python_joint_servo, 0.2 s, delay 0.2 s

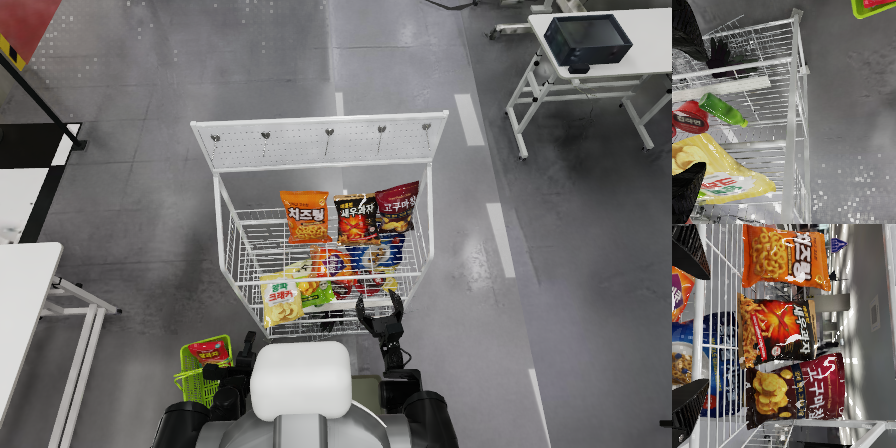R joints 22 0 0 -98 -4 -14 10, 447 -202 61, 99 15 -8, 14 -99 -6, 94. L joints 11 28 -32 -77 123 -16 -1, 340 240 -210, 71 -9 -70, 69 -9 72, 94. Camera 38 -48 1269, 48 -2 -88, -4 -100 1
right.servo_j([0.381, -0.003, 0.000, -1.713, -0.066, -0.243, 0.173])
right.gripper.move(0.094)
left.servo_j([0.184, 0.483, -0.563, -1.348, 2.150, -0.285, -0.013])
left.gripper.move(0.094)

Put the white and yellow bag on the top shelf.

left.servo_j([0.038, 0.328, -0.608, -1.103, 2.126, -0.275, -0.137])
